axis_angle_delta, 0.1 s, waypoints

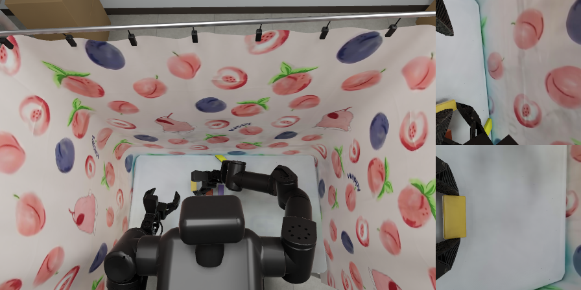R 314 119 47, -3 61 -79, 100 4 0, 60. L 269 225 222, 80 -12 -59, -15 -99 1, 95. Camera 37 -31 1448, 34 2 -94, 0 -100 -2

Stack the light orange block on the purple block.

right position: -1.0 -4.0 2.0; rotation: -0.62 -0.30 0.72 0.5; gripper: 1.9
